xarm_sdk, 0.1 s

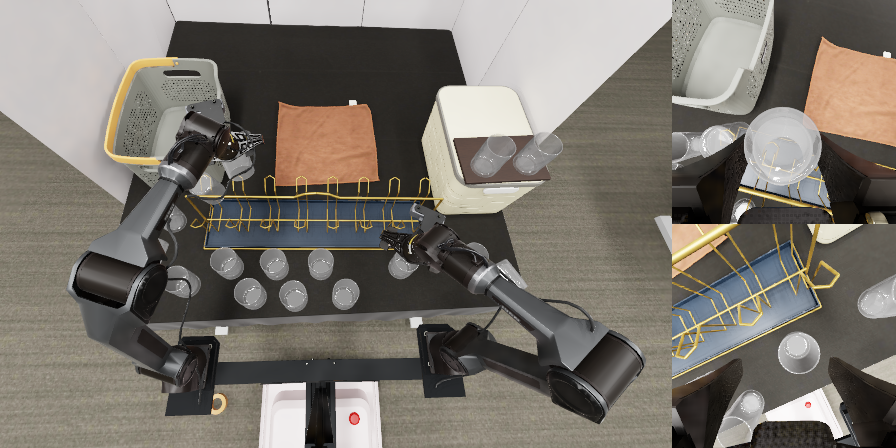R 227 -219 153, 28 -6 -96, -46 -88 -9, 97. L 462 200 249, 51 7 -86, 22 -98 5, 65. Camera 0 0 850, 40 -6 -92, -5 -100 4
right.set_servo_cartesian([226.6, -219.1, 153.5, -174.9, -15.8, -29.1])
right.set_gripper_position(822)
left.set_servo_cartesian([462.1, 199.8, 249.3, 176.7, -30.7, 14.2])
left.set_gripper_position(551)

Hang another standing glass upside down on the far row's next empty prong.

right.set_servo_cartesian([224.9, -226.8, 146.1, -177.2, -18.5, -28.5])
right.set_gripper_position(829)
left.set_servo_cartesian([467.6, 209.6, 245.5, 181.7, -31.3, 10.5])
left.set_gripper_position(459)
